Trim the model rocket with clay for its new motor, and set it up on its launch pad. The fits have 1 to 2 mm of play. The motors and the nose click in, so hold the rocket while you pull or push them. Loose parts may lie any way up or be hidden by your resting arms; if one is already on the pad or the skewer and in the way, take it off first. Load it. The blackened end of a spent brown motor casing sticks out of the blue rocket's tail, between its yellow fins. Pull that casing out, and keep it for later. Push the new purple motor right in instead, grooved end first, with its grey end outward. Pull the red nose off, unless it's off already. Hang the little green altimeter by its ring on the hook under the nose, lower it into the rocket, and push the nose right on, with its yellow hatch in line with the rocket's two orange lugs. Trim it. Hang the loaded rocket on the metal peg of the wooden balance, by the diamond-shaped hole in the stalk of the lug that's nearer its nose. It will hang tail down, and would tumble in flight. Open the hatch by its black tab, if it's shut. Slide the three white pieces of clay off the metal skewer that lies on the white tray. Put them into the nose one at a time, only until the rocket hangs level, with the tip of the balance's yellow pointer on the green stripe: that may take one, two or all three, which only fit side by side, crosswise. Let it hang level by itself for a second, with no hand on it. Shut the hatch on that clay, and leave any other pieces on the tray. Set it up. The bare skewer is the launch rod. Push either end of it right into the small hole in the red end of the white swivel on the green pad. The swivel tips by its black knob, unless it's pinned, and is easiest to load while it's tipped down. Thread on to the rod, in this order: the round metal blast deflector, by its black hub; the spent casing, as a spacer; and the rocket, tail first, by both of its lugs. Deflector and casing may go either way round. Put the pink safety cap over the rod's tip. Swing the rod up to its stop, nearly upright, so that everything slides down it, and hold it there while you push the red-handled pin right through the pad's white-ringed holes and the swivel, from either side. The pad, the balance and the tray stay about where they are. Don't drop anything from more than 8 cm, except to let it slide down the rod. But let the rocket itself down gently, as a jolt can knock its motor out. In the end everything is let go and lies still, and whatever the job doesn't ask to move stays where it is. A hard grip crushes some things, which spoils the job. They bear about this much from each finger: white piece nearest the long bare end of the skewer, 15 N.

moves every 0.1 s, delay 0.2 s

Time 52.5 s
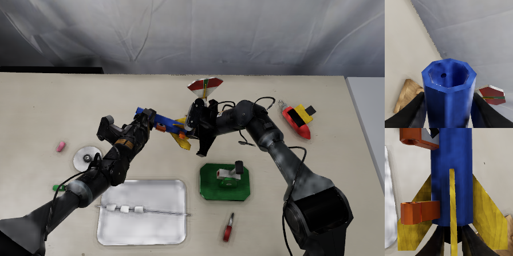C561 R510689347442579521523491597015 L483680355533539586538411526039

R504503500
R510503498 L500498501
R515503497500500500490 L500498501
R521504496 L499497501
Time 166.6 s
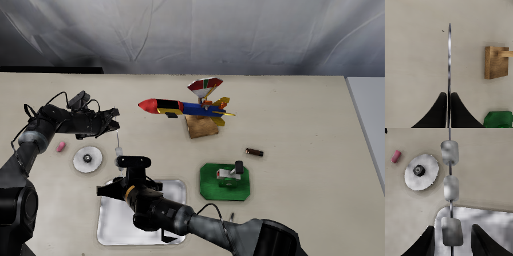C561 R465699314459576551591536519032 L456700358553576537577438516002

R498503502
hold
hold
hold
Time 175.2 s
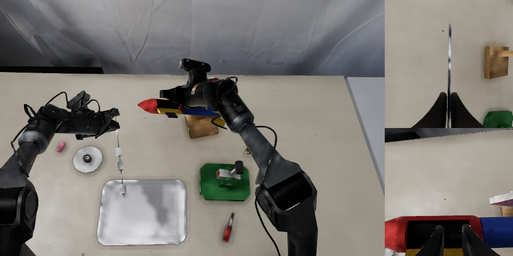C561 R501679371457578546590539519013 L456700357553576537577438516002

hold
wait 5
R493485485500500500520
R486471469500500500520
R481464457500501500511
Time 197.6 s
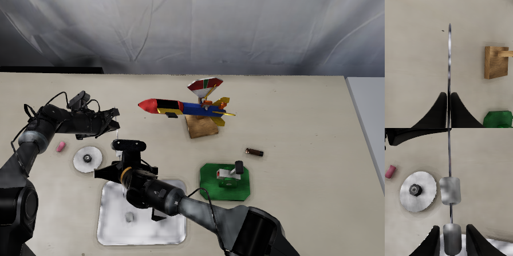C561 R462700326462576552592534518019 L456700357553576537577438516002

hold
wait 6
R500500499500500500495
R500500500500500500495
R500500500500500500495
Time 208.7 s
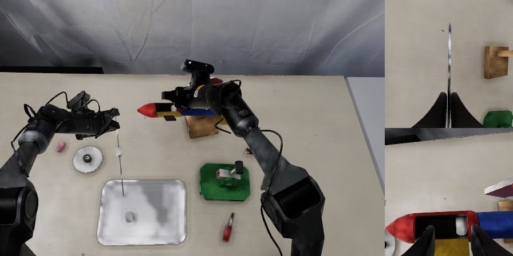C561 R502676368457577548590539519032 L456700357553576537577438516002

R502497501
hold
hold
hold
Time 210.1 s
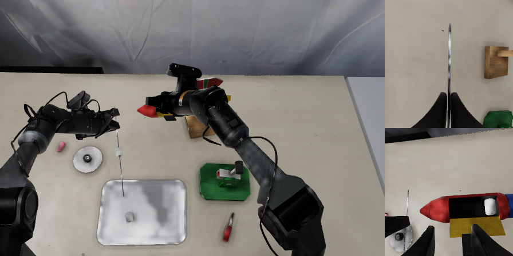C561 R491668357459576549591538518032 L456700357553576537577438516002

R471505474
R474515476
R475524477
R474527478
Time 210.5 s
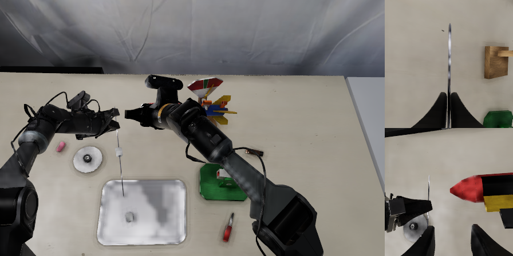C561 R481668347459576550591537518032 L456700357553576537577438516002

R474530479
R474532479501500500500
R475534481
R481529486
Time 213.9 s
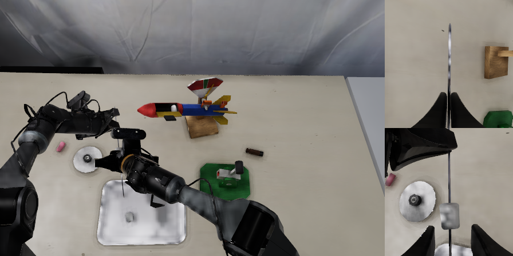C561 R461698332462577551592533519032 L456700357553576537577438516002

R496500510
R496501509
R496501509
R497499508
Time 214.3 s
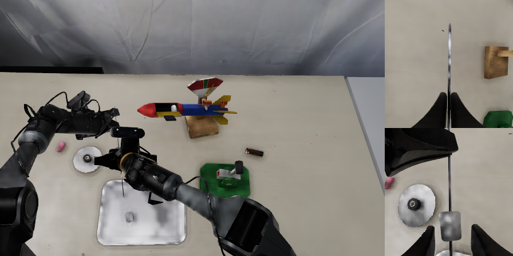C561 R460700334462577551592533519032 L456700357553576537577438516002

R498497507
R499495506
R499494505
R499495504
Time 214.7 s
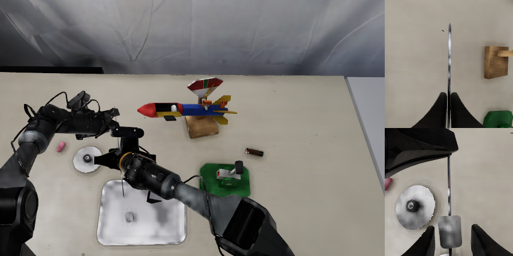C561 R460701335462577551592533519032 L456700357553576537577438516002

R499495504501501501492
R499496504501501501492
R500497503
hold
hold
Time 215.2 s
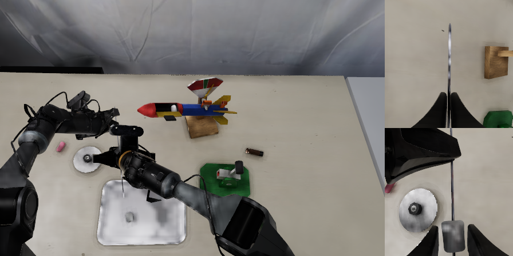C561 R459700336461576552592534519025 L456700357553576537577438516002

hold
hold
hold
hold
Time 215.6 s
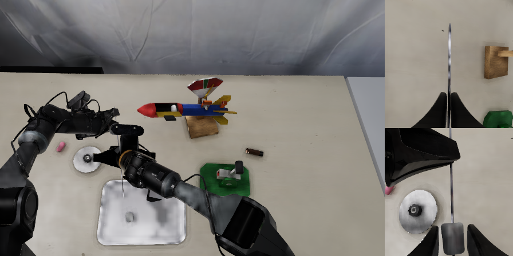C561 R459700336461576552592534518025 L456700357553576537577438516002

hold
R500501499500500499495
R500501499500500499495
R500501499500500499494
R500501499500500499495
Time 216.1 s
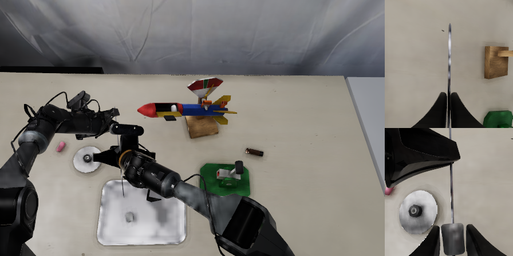C561 R459700337461576552592534518021 L456700357553576537577438516002

hold
hold
hold
R500501499499500500507
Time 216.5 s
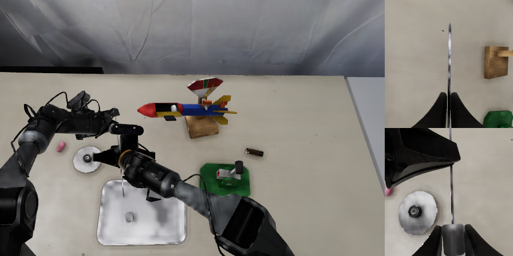C561 R459700337462576552592534518019 L456700357553576537577438516002

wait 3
R501500492
R503500485
R505501476
R506501470
R506500466
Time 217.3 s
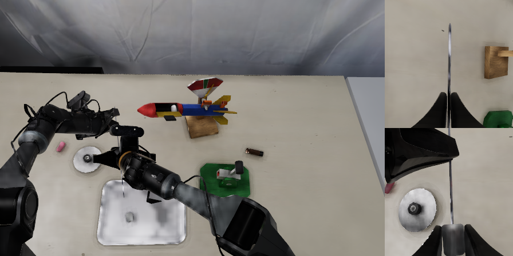C561 R460700333462577552593534517019 L456700357553576537577438516002

R506500465
R506499464
R505498464
R504497463
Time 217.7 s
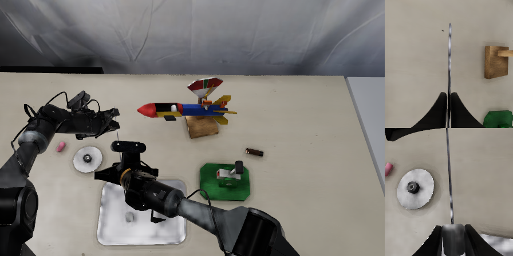C561 R463700322464577552593532517019 L456700357553576537577438516001

R504497463
R505497463
R506498463
R506497463
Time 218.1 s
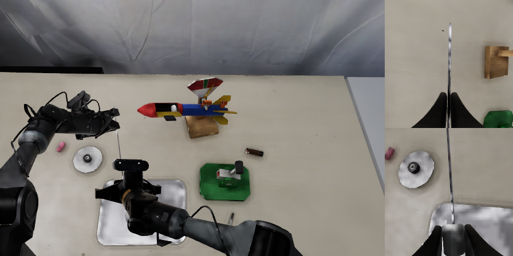C561 R465700310463577552593533517019 L456700357553576537577439516001

R507495462
R511480466500501499500
R515466471500503498500
R516464497500505496500
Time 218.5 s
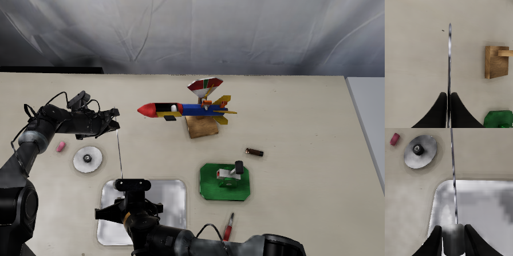C561 R466698297461576552592534519019 L456700357553576537577438516001

R512469520499505496500
R508478528499504496500
R508484535499502497500
R507489538499501497500
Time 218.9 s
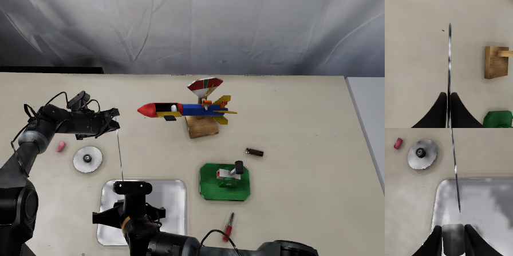C561 R469687299466578553594532513019 L456700357553576537577438517001

R507491542499501497500
R505494531
R506493530
R507492533499500498500
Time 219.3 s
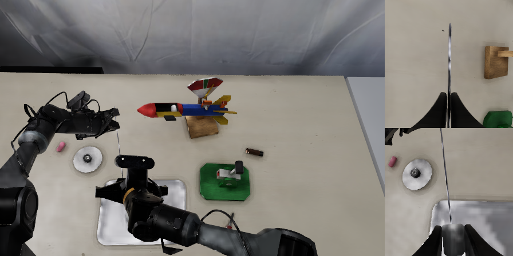C561 R471684311470579553595529511019 L456700357553576537577438517001

R509490540
R508492531
R510492530499499499500
R510491532
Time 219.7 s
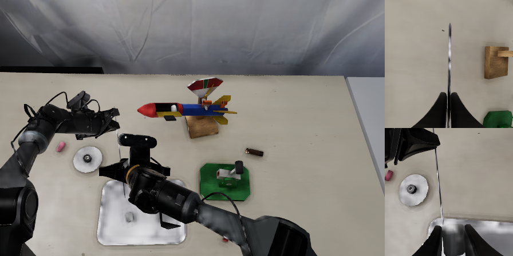C561 R473681322471580553595528510019 L456700357553576537577438517001

R512488538500498499500
R510491529
R512491529500498500500
R513490531500497500500
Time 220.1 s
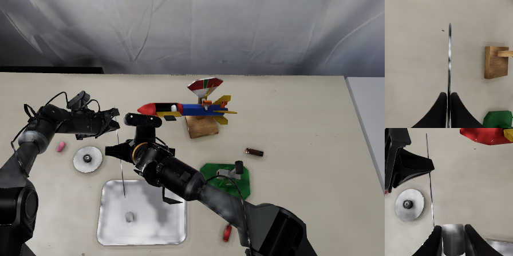C561 R475678333471580552595528511019 L456700357553576537577438517001

R516487537501497501500
R513490528
R514490528502498500500
R516489530502497500500
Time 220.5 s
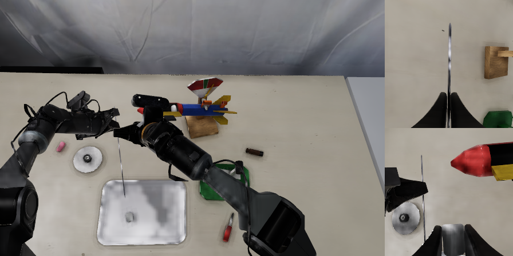C561 R479674344469580551595528513019 L456700357553576537577438517001

R519487535502496501500
R516490526502498501500
R517497526501497500500
R518503528501497500500
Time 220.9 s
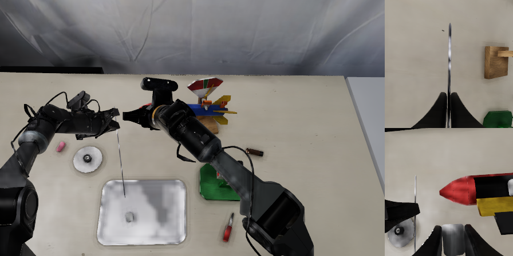C561 R485671354467579552594529516019 L456700357553576537577438517001

R520506531501496500500
R519510527
R515511522501498500500
R510509517
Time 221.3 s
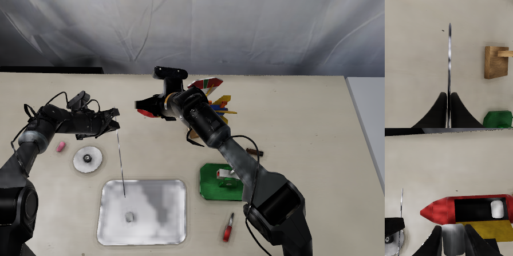C561 R491674362466580550594528519019 L456700357553576537577438517002

R507508514
R506507512501499501500
R505506510
R505506509
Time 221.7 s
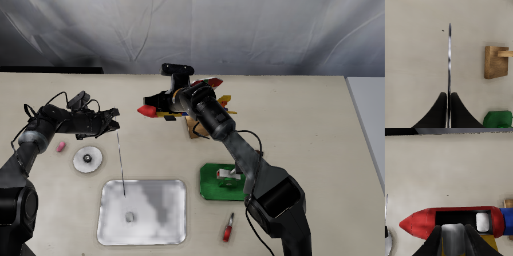C561 R493677366466580549594527520019 L456700357553576537577438517002

R505505509
R505504510502499501500
R505505510
R504504508
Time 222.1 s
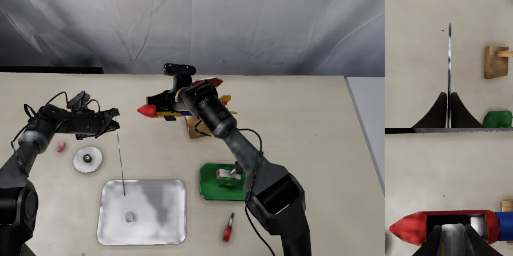C561 R495679368466580549594527521019 L456700357553576537577438517002

R503502505
R502501504
R501500503
R501499504
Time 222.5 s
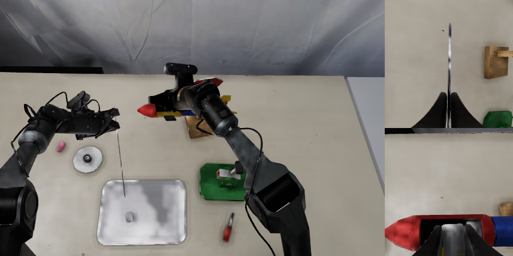C561 R496680369466581548594527522019 L456700357553576537577438517002

R501499504
R501499503
hold
hold
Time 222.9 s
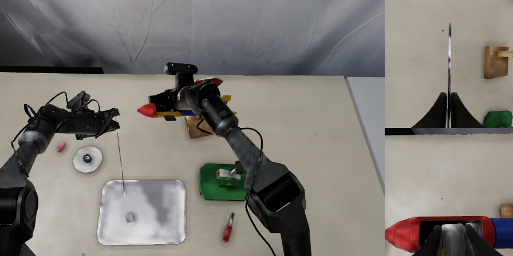C561 R496680370465580549594528522019 L456700357553576537577438517002

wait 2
R498506499499501500500
R496512498498501499500
R495516498
R493518498
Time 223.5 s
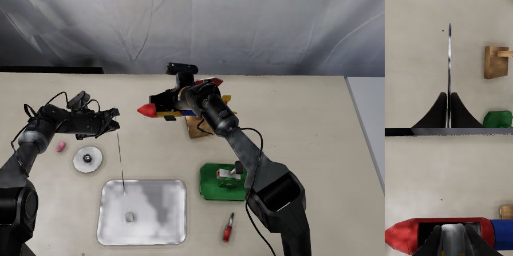C561 R496681370465580549594528521019 L456700357553576537577438517002

R493517498
R494515499
R494514499
R495514499
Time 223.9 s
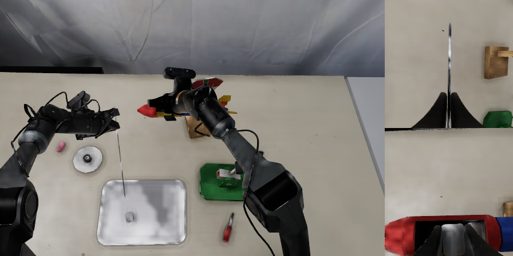C561 R494686369465581548594528521019 L456700357553576537577438517002

R496510499
R497507499
R498504499
R498503499
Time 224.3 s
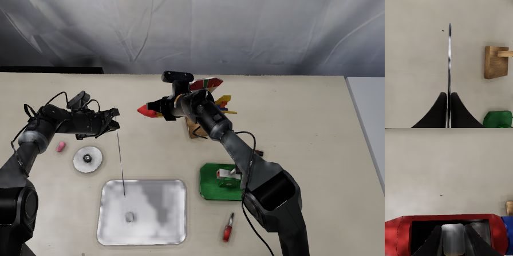C561 R493689369465580548594528521019 L456700357553576537577438517002

R498503499499500500514
R498503499499500500506
R499502499
hold
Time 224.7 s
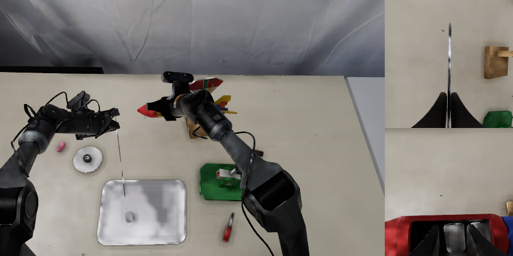C561 R493689369465581548594528521028 L456700357553576537577438517002

hold
hold
hold
R502493500
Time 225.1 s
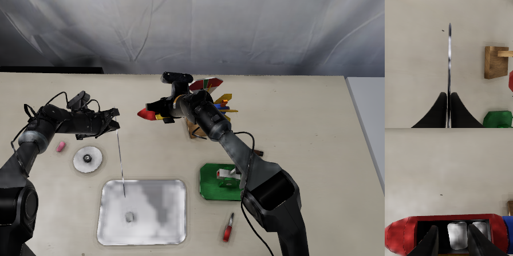C561 R493690369465581548594528521026 L456700357553576537577438517002

R504487500
R507479498
R510473497
R513466495500500500507
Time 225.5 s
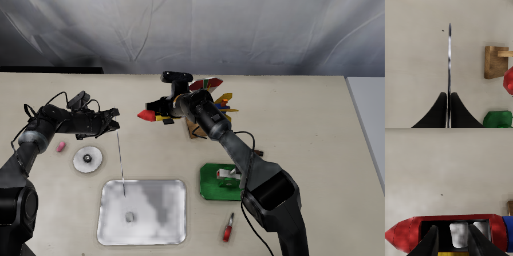C561 R493688369466581547594528520026 L456700357553576537577438517002

R515460493501500500507
R511469494
R507481496
R504490498
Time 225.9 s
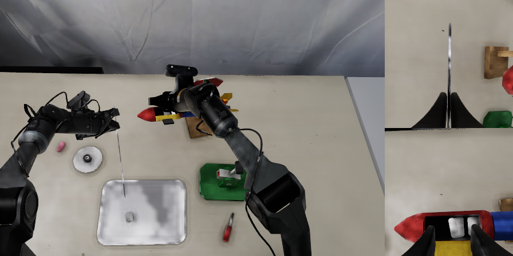C561 R496679367466581548594528520032 L456700357553576537577438517002

R503494499
R503495499
R503494500
R503494500
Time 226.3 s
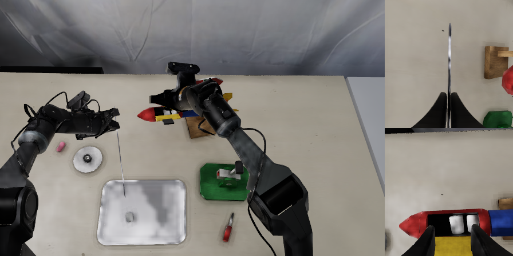C561 R497678367466581548594528520032 L456700357553576537577438517002

R502495500
R501497500
hold
hold
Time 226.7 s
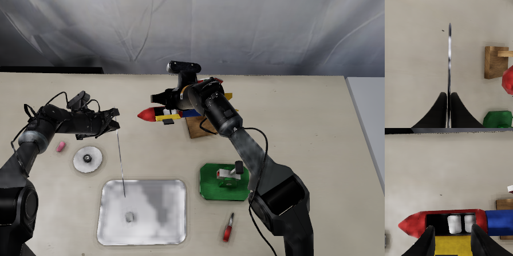C561 R498676367466581548594527520032 L456700357553576537577438517002

hold
R494496487500500499500 L498500506
R489493473501501498500 L497500513
R485491462501501496500 L496500519
R486496468500501496500 L496502514
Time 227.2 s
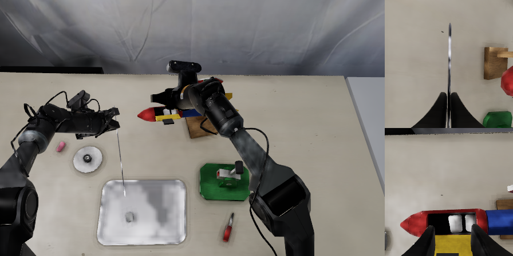C561 R497674364466581549594527520032 L456699360553576538577438516002

R487497469500501496500 L495504513
R489498467500501495500 L495504514
R488498462500502494500 L494503517
R490499470500502496500 L495504512
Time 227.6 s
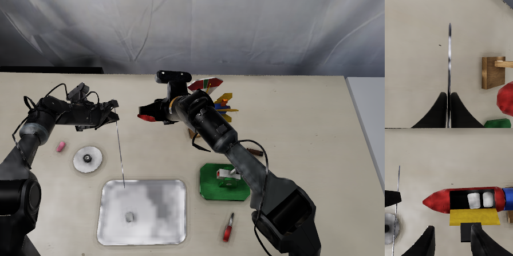C561 R492670353469581550595524521032 L455699366553575538577438515002

R489502468500501496500 L497504505
R489505466500501495500 L498505500
R488506463501502494500 L499504499
R487511461501502494500 L498504499
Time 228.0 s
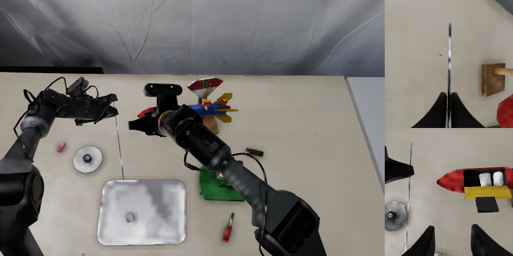C561 R487668342472581551596520521032 L454699369553575538577438516002

R486516461501502494500 L498504498
R488519465501502494500 L499504498
R490525468501502495500 L499503499
R491529470501502495500 L499502499
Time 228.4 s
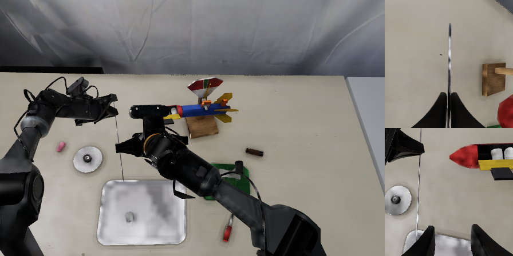C561 R481671328476582552597515521032 L454699369553576537577438516002

R490531471501501496500
R488533473502500497500
R487536475502500497500
R487538476502500497500
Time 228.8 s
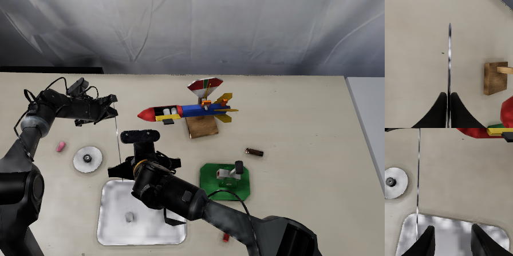C561 R479680317481583552597510520032 L453700369553576537577438516002

R490532483
R491535483
R490537481501500497500
R489541477502500497500
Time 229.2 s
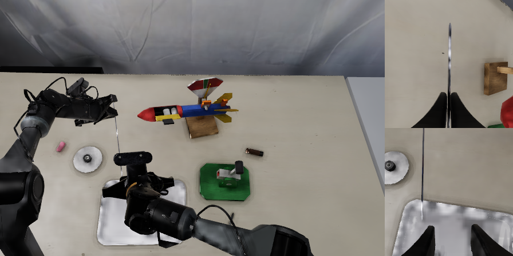C561 R476688310482583553598508520032 L453700369553576537577438516002

R491535481501500497500
R491535481501500497500
R491537480501500497500
R491540478502500496500
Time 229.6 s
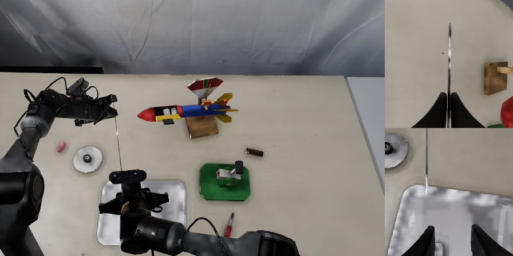C561 R473698304484583554598506519032 L453700369553576537577438516002

R493536481502499496500
R494532483501499497500
R495528485
R496526487501500498500
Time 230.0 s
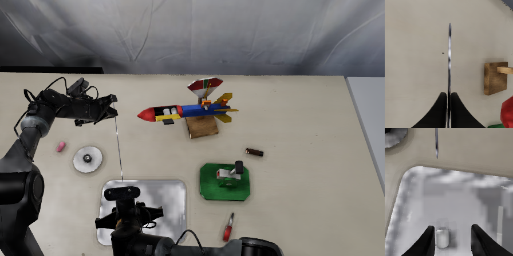C561 R470708297487582555598503519032 L453700369553576537577438516002

R497524488501499497500
R498521490501499497500
R499518492501499497500
R499515494
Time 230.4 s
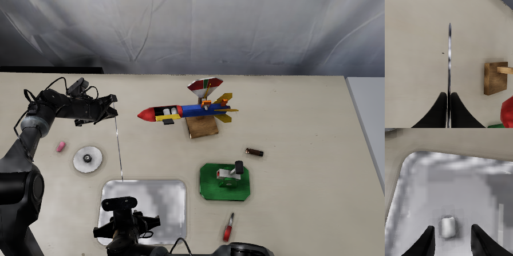C561 R469713293488582555598502519032 L453700369553576537577438516002

R498514494
R497514494
R497513494
R497511495
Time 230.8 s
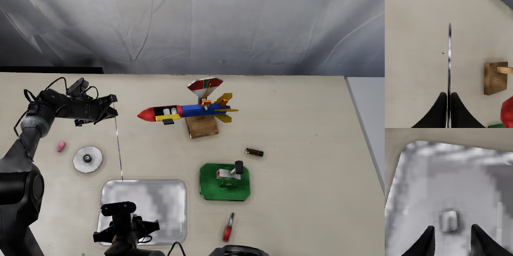C561 R468716291489583555598501519032 L453700369553576537577438516002

R498509497
R498507498
R498506499
R499506499
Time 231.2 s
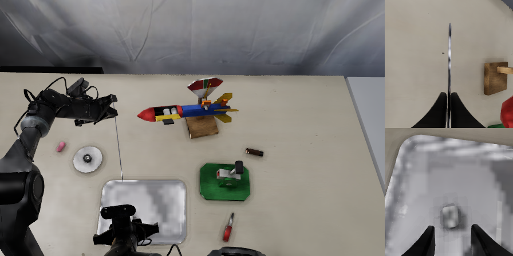C561 R468718291489583555598501518032 L453700369553576537577438516002

R499506498
R499505498
R500504499
R501502500
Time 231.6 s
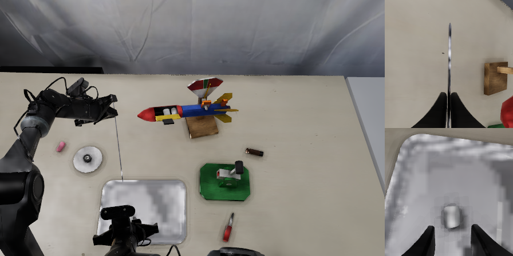C561 R467719290489582556598501519032 L453700369553576537577438516002

R501501500
R502501500
R502501500
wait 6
R500507506
R499513510501499499500
